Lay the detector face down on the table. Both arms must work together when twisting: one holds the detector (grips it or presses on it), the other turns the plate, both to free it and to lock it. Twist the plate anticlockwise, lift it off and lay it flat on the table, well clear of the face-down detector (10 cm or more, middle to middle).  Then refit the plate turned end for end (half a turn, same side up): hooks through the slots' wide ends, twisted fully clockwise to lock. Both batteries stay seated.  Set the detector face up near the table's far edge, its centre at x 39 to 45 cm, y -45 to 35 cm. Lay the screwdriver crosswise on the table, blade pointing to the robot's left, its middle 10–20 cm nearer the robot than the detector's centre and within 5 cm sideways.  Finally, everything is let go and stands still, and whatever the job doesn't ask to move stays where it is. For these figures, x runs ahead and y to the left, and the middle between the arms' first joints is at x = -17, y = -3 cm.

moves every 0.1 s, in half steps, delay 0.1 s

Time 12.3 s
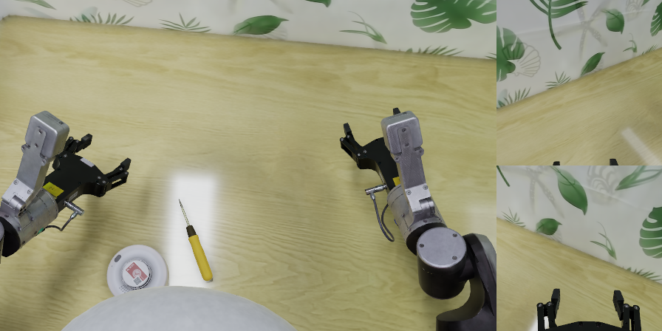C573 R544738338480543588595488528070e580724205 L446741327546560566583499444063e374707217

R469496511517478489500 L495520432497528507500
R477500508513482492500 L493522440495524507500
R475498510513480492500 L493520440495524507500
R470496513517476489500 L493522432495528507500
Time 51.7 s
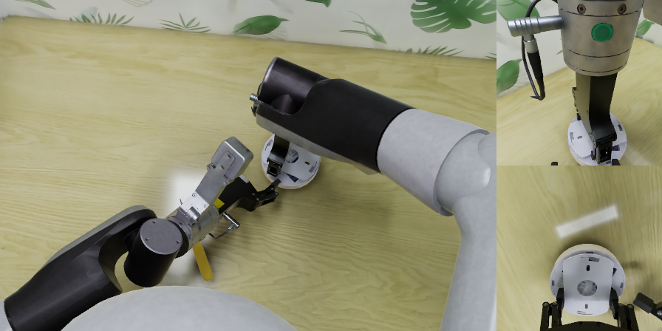C573 R513765334500600499457499410058e556654288 L503761327556557561574500433069e399725248

R500508498e512516500 L518508513
R499508496 L520508513500498500500
R502506498 L512514510
R502506498 L507516503
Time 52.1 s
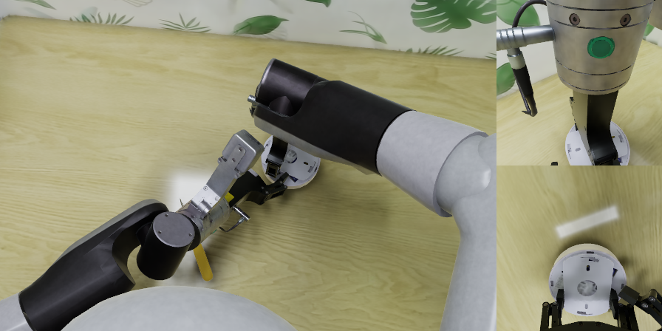C573 R512766334500600499457499410058e556656288 L507762330555557562575500434069e403726249

R502508498 L500518498
R502506498 L499516496
R502506498 L499518494
R502504498 L497520492
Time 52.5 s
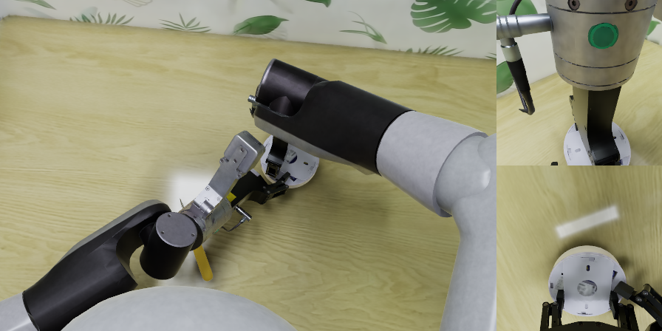C573 R512767335500600499457499410058e556656288 L507765330555556562575500434069e403727249

R502504498 L497518492
R502504498 L495516493
R502504498 L495516493
R502504498 L495516493
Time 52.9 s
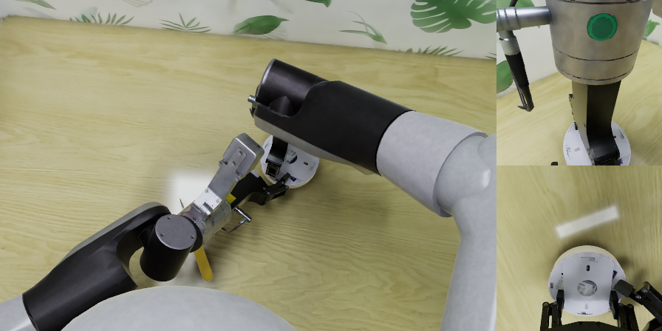C573 R512767335500600499457499410058e557657288 L507765330555555562575500434069e403727249

R502504498 L495516493
R502504498 L495516493
R502504498 L497514492
R502504498 L497514492
R502504498 L497514492
R502504500500508500490 L497516492
R502504500500516500490 L496518490
R502504500500522502490 L498518490
R502504500500526502490 L498518490
R504504499500524500490 L498516490
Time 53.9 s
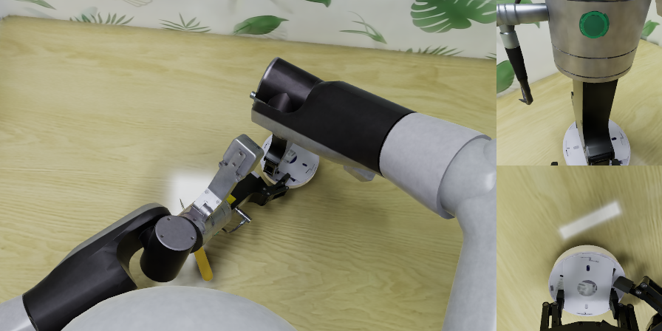C573 R512766335500600500446499416058e558658288 L507765330555555563575500434069e403727249

R502506500498522500490e494500501 L498516490
R502504500498520500490e490490502 L500516490
R502504500500514500490 L500518488
R500504498500512500490 L500518488
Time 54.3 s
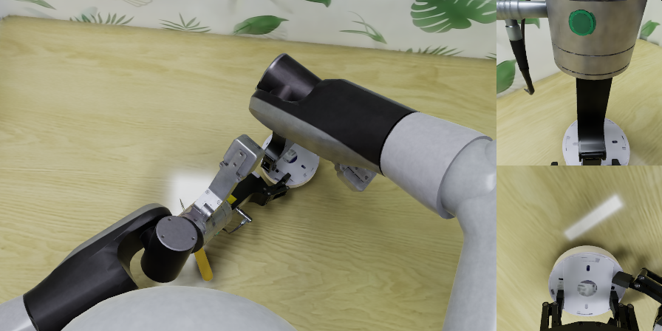C573 R513767335499600499434499425058e558659288 L508765330555555563575500434069e403727249

R500504498500512500490 L500518488
R500504498498512500490e492492501 L502518488
R500504498498512502490e490490502 L502518488
R500504498500508500490 L500518488
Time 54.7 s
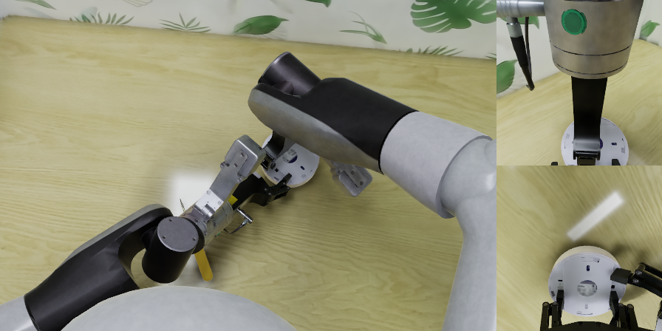C573 R513767336499600499428499431058e558659288 L508765330555555563575500434069e404727249

R500504498500508500490 L498518488
R499504496 L498518488
R499504496 L498518488
R499504496 L498518490
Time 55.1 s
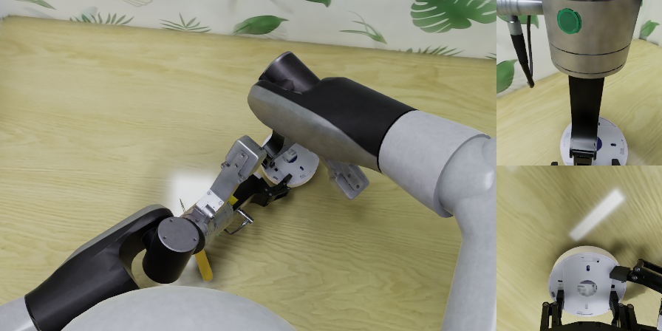C573 R513767336499600500425499434058e557658288 L508765330555555563575500434069e404727249

R499504496 L498518490
R499504496 L498518488
R499504496 L498518488
R499504496 L498518490
R499504496 L498518490
R497502496498504500490 L500518488
R498502498498506500490 L502520486
R500502498500508500490 L502520486
R500502498500508500490 L502520486
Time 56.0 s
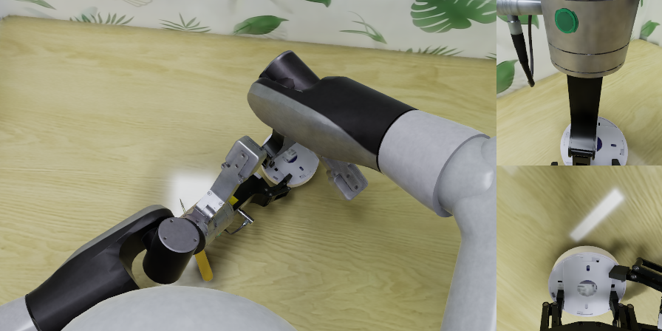C573 R513767336500600500423499437058e557658288 L508765330555555563575500434069e404727249

R497502496500508502490 L500520486
R498502498498508502490 L500520486
R497502496 L502520486
R497502496 L502520486
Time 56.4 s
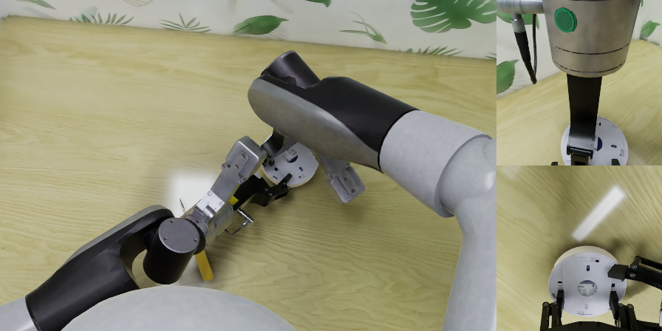C573 R513767336499600500420499441058e558658288 L508765330555554563575500434068e404727249

R497502496 L502520486
R497502496 L502520486
R495502497 L502520486
R497502496 L502520486
R497502496 L500520486
R497502496 L502520486
R498502498 L494502487492500499500
R500500500 L486484488490500498500
L478474479486496488500
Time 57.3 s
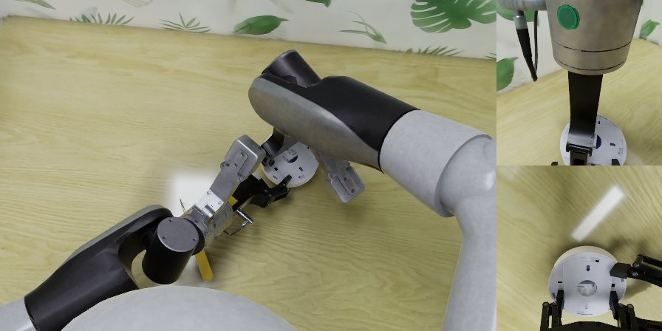C573 R513767336499600500419499441058e558658288 L507765328555557561575498434068e403727248

L474466478484492478500
R500488500499504504490 L471476468480492473500
R500476498496506511490 L471478470479490471500
R500468502493512519490 L469478470477490469495
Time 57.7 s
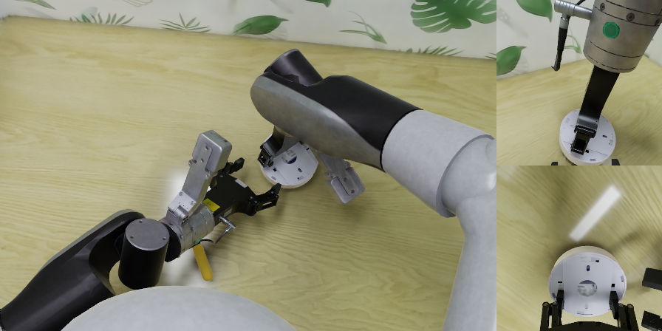C573 R513766335496600498419496442058e559658287 L503760323561555556576478439068e398726241

R503468506492518526490 L471478468475490470495
R503472508491520530490 L466480475477490471500
R503474508491522532490e540496486 L468480477477490471500
R505478505489522532490e536498486 L465482493477490471500
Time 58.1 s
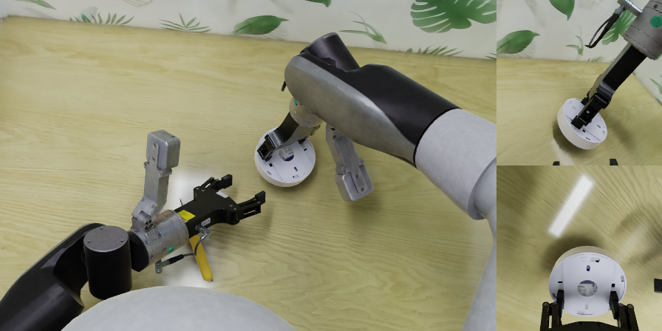C573 R512760335476597492415475453058e567658285 L497756317570550551572451451064e392724232

R509476507491520532490 L465482508477490471500
R507478509491520532490 L461484522477488471500
R505480503489522532490 L460486529477488471500
R499482504489522532490 L460486531477490471500
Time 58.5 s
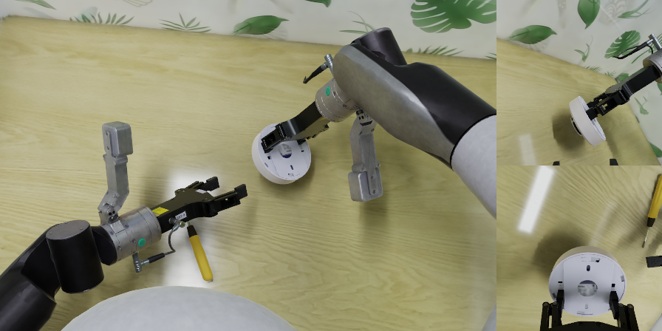C573 R511756335453588490418452468058e574660282 L491752318577543548561429466064e389722227

R497482505489522532490 L460486531478490473500
R491486506489520532490 L459486533478488473500
R489490508489520534490e511522492 L461486533475488471500
R485492506489522534490e509522494 L463486532475490471500
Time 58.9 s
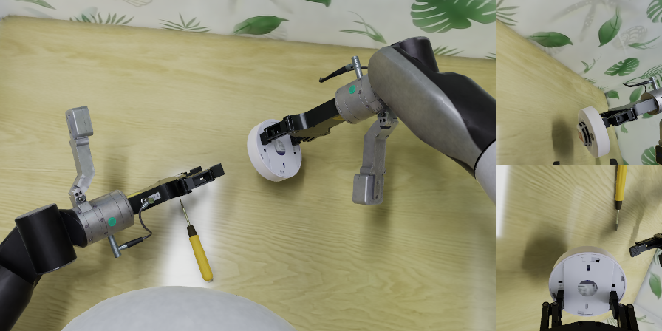C573 R509752336432573491429431484058e579665279 L483749323582534546546413483064e388721226

R491494506489520530490 L463484532477490471500
R488492504487520532490 L463482532479490471500e516510499
R487492506487520532490 L463482532479490471500e516510499
R492498503493512517490 L477488522487492482500
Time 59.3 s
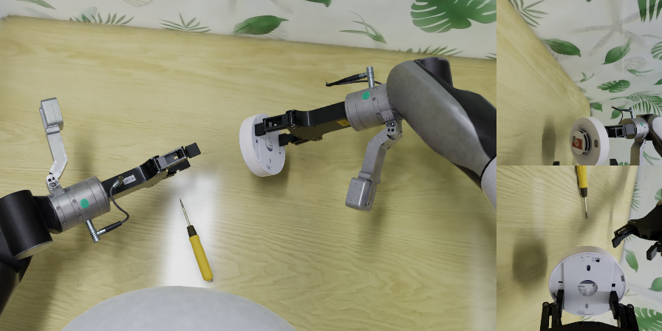C573 R505750337416554497446416500058e581670278 L476746328585525546527404502064e390722226

R492496503493512519490 L486492516485492484500
R485486506491518530490 L494490515480492475500
R486492504489520532490 L502494510482492476500
R486492504489520532490 L511496504485492482500
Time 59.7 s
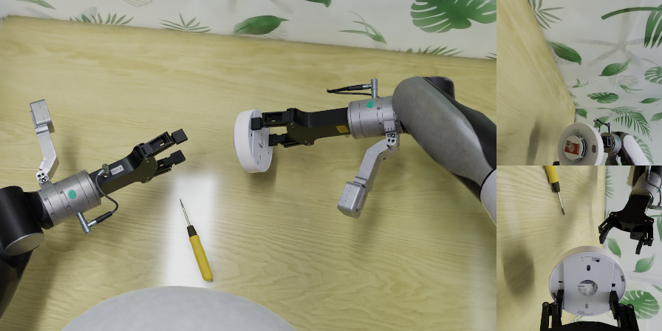C573 R503748338407538503463408510058e582676276 L474744331586517548511402515064e392724226

R485492506487520532490 L508498501492496489500
R486496504489520530490 L504500499
R490500502493512519490
R490500502493510519490
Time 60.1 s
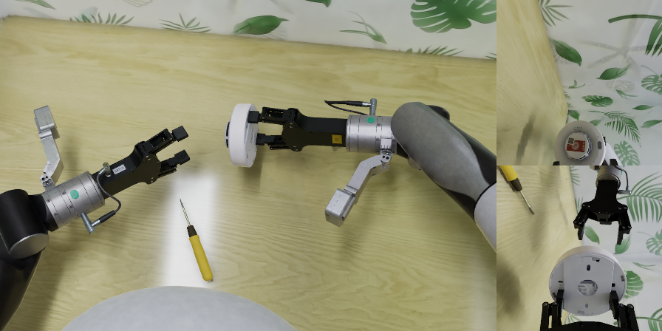C573 R500747339403518514485403521058e582683274 L475744332586514549505402520064e394725225

R487494506494512523490
R486500502493512519490
R488500502493510517490
R488496504493510519490
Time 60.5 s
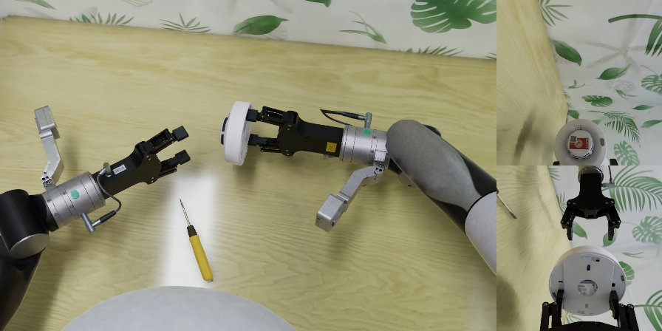C573 R498747339403505522500403526058e582689272 L475744332586514549504402520064e394725225

R490498502496506513490
R494500499
R498496502
R498496502
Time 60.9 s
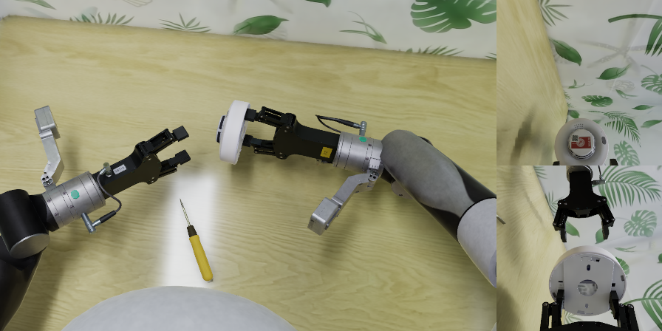C573 R497747339403499525508404528058e581692272 L475744332586514549504402520064e394725226

R498496502
R498496502
R500496502
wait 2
L510502511
L522506521
L533508531
L536508535
L527504528
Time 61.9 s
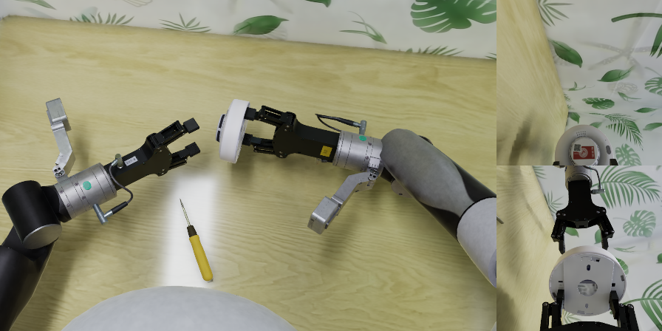C573 R497747340403499525508404528058e580692272 L480745336586514549505402520064e397727230

L523504519
L523504515
L524504510
L515502508
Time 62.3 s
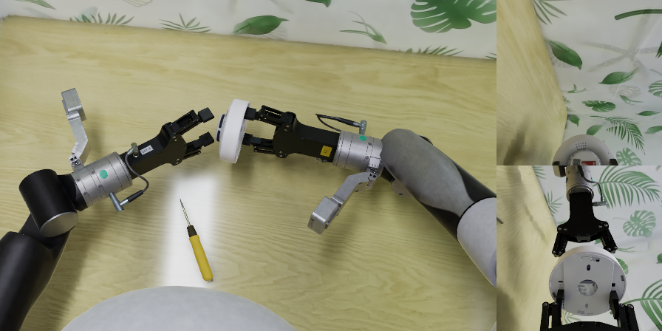C573 R497747340403499525508404528058e580692272 L485746340586514549504402520064e401728234

L514502502
L514502500
L516502498
L510502498
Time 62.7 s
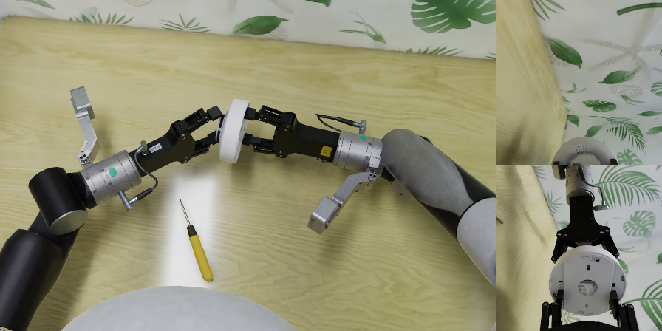C573 R497747340403499525508404528058e580692272 L488746340586514550504402520064e403729235

L508500499
L508500499
L506500499500500502460
L506500497500500500460
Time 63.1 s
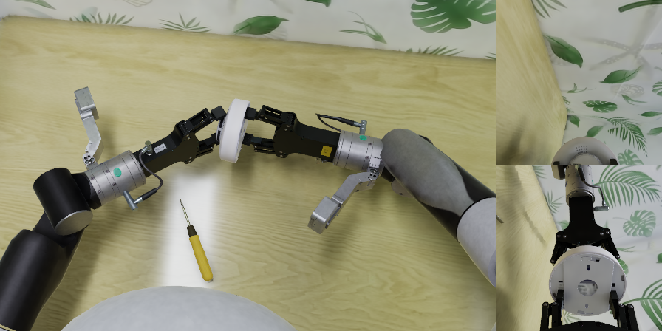C573 R497747340403499525508404528058e580692272 L489746340585514550505402520058e404729235

L506496497500500500460
L503498495500502500460
L503498495500502498460
L503498495500502498460
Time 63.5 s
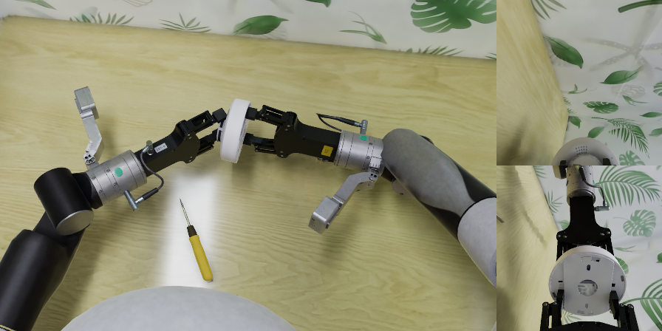C573 R497747340403499525508404528058e581692272 L489746341585515550505402520046e404729235

L503500495
L504498497
L504498497
L504500497
L504500497
L503498495
L503498495
L504498497
R498500498500500500514 L504498497
R498500498500500500512 L504498497
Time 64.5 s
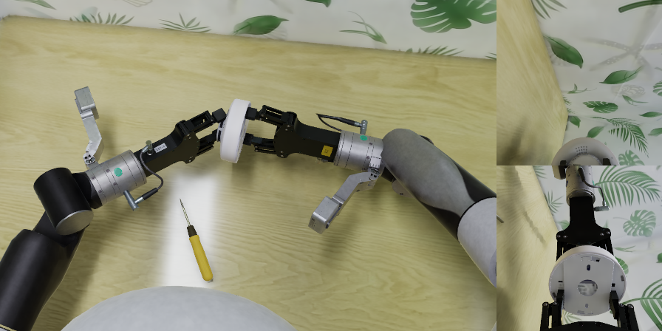C573 R497747340403499525508404528058e581692272 L489746341585515550505402520046e404729235

R498500498500500500511 L504500497
L504496497
L504496497
L502496498
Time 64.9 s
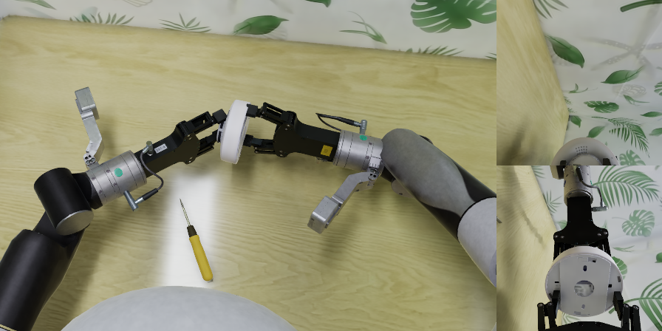C573 R497746340403499525509404528069e581691271 L489747340585515550505402520046e404729235

L502496498
L504496497
L504496497
R511504490501498496500 L497498507503502504490
R524504482503498491500 L490500514507504509490
R522506472505496481500 L490504528513506520490
R515508465508494474500 L494508537518508527490
R502504461511492470500 L505506542521510531490
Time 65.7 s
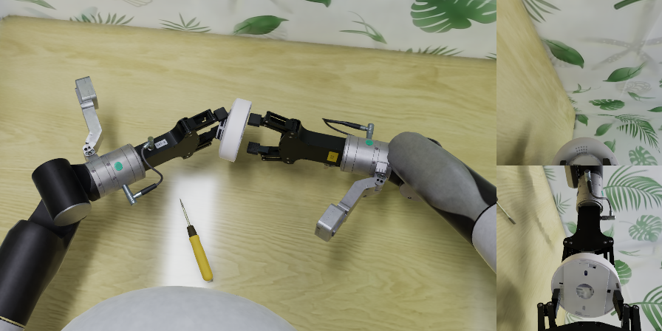C573 R499747336403506523500403525069e586687270 L489748343586520547516402514046e403728239

R492504459513492466500 L507506541521510533490
R487500457515490465500 L508504541521510533490
R487500457515490465500 L509506543523510533490
R490502459513492466473 L509506543523510533490
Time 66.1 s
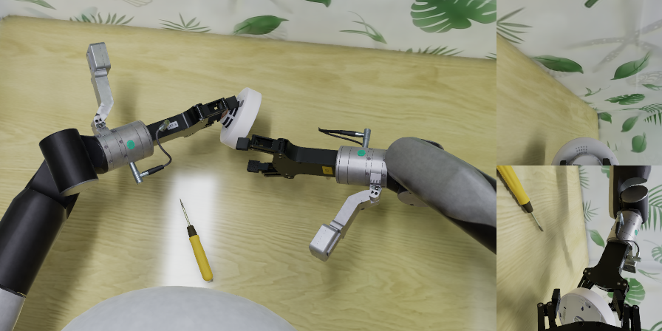C573 R496748327406527518475404515069e592677267 L492750349584533544538408497046e403726250

R487502457513492466473 L509504543521510533490
R487502457513490466481 L509504543521510531490
R485502458515490465500 L509504543521512531490
R486500460515490465500e509474493 L513504543521512531490
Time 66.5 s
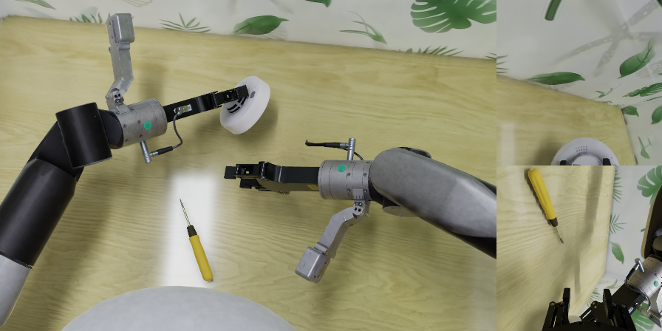C573 R493749319414549516451413505043e596669265 L494753356578546542558421480046e404722260

R485502458513490466500e505478495 L511500545523510533490
R486500460513492466500 L513502543523510531490
R483500458515490465500 L511502543523510531490
R481500456515490467500 L513504543521510531490
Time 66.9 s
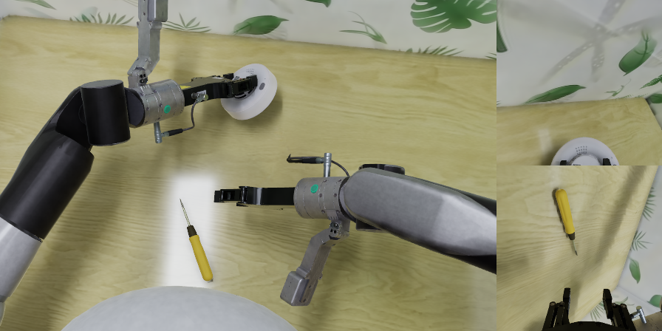C573 R490750310428568517431428493043e596664265 L497755364570557544572441463046e407718270

R481502456513490466500 L513502543521512531490
R483504454513488466500 L510506537523512533490
R481502454513488466500 L507510533523510533490
R481502456513488466500 L505520521523510531490
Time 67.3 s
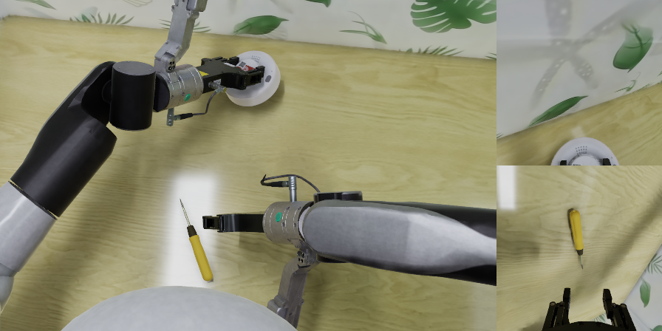C573 R487750302446582519416448482043e590659271 L500757370559565547579466449046e411713278

R479502457513488466500 L501524516523510531490
R478510465515488465500 L495530509519510529490
R476516473515488465500 L497528509518508527490
R483510484507492481500e446504529 L497514509512504514490
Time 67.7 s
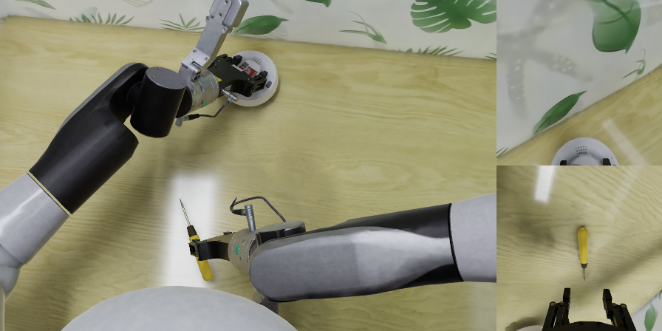C573 R483752295466591525408473472043e577654280 L500763372548570553579491439046e414711281

R487512496506494485500e457510521 L499508506505502505490
R493520505505498483500 L493506509505500503490
R486520502505496483500 L493506509
R490518502506496487500 L495504507503500504490
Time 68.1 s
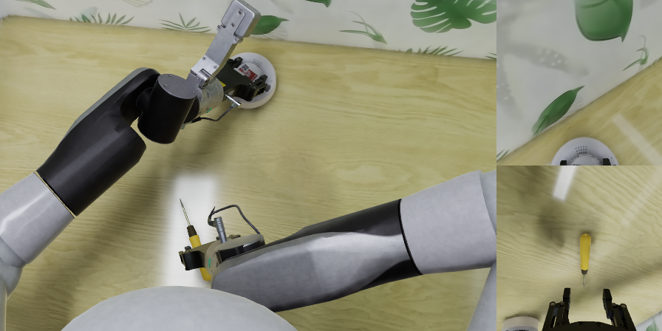C573 R481754294477593528406486468043e566655285 L501766372546571554578498437046e415710282

R496512501505498491500 L495502507
R498512500503498491500 L497500507
R497514505502498490500 L495502507
R496516503504498487500 L495502507
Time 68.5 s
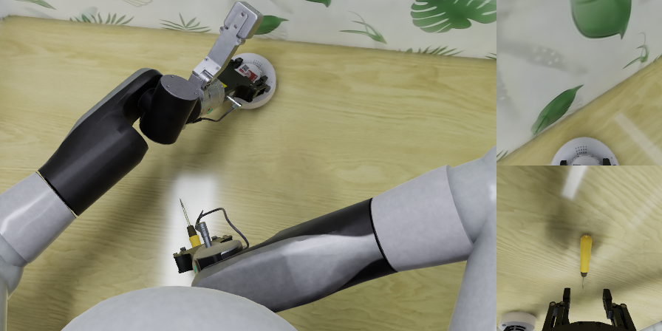C573 R479756294482594530407493465043e559655287 L501767372545571554577500437046e415710282

R498514502504498489500 L495504505
R498510500 L495504505
R502506502 L493502505
R505504503 L493502505
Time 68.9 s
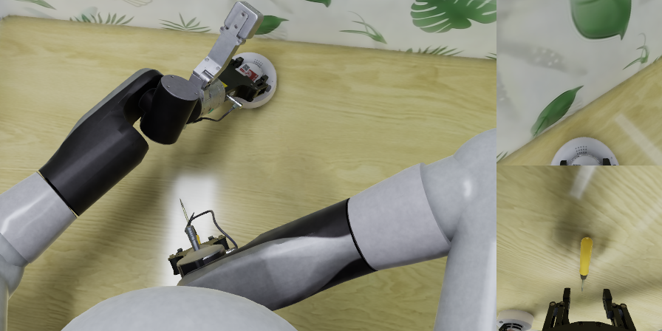C573 R478758294486594532407499463043e554656288 L501767372545571555577500437046e415710282

R505504503 L493502505
R505504503 L494502503
R504504501 L494502503
R504502501 L494502503
L494502503
L496502501
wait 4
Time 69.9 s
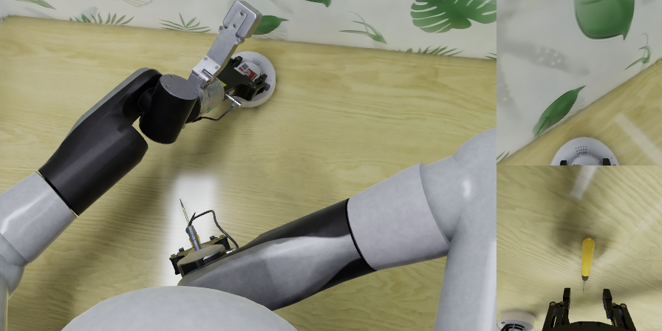C573 R478758294487594532407499464043e554656288 L500767373545570555578500437046e415710282

R497520505 L498502500500500500523
R494540511 L500502500500500500523
R493556509498502500500 L500500500500500500520
R493564509 L504498499500500498506
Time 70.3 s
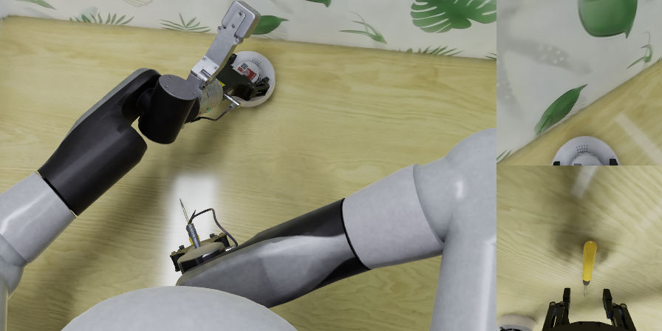C573 R478763296487594532407499464043e553659289 L500767373544571555578500437065e415710282

R494556503e494554501 L499478496500498498500
R496542499e500552498 L497458494500496498500
R497526494 L487442492502492498500
R498512498 L480442487504488497500
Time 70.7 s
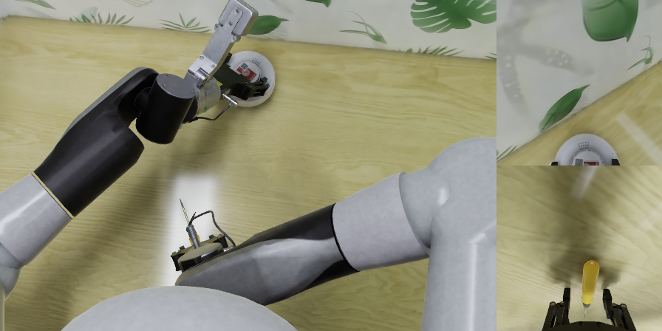C573 R477773297487594532406499465043e551668289 L498763372542571556580500440068e413711281

R500506500 L479452485502490498500
R498506498e506520497 L488462486500492498500
R498504498e508520497 L495474497
R497502496500502500460 L497482494
